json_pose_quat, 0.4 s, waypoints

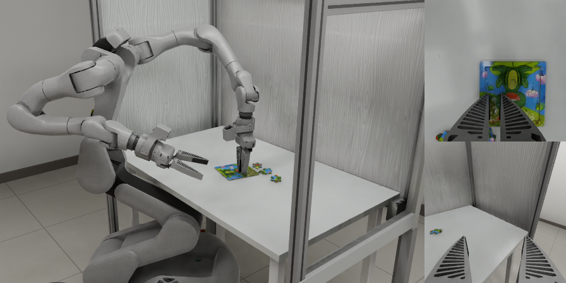R 361 -270 187, 94 -2 -34, -2 -100 1, 119. L 482 113 21, -3 -2 -100, -51 86 0, 21. Camera 548 -1704 814, -10 93 -34, 99 11 0
{"right": {"position": [0.361, -0.270, 0.187], "rotation": [0.010, 0.818, -0.004, 0.575], "gripper": 0.119}, "left": {"position": [0.482, 0.113, 0.021], "rotation": [0.018, 0.262, -0.965, 0.004], "gripper": 0.021}}

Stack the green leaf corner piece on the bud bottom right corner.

{"left": {"position": [0.484, 0.113, 0.017], "rotation": [0.015, 0.262, -0.965, 0.005]}}
